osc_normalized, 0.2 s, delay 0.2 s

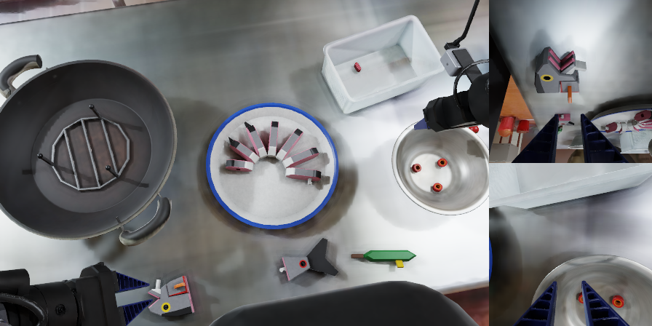R 404 -384 108, 28 21 -94, 6 -98 -20, 27. L 187 181 93, 6 -54 -84, 99 11 1, 25. Camera 155 11 838, 30 -5 -95, -17 -99 0

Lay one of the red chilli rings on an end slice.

[-0.093, -0.017, -0.122, 0.041, 0.093, -0.069, 0.45, 0.000, 0.000, 0.000, 0.000, 0.000, 0.000, 0.49]
